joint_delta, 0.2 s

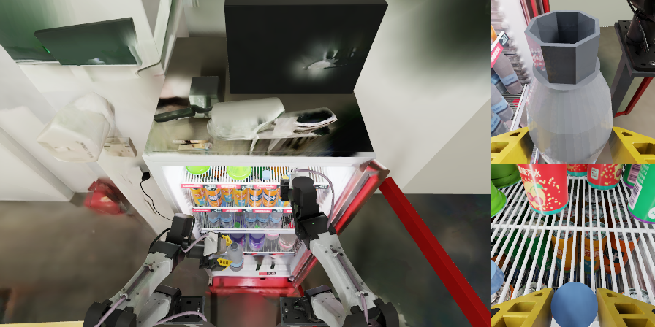R joints 15 64 46 -8 11 5, 363 -162 696, 90 5 -43, 6 -100 0, 29. L joints -14 58 22 -23 62 56, 153 43 577, 3 -91 -41, -100 -3 0, 51. Camera -99 -22 1448, 57 1 -82, 1 -100 -1

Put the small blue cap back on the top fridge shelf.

R484540534517475481471 L500500500500500500461
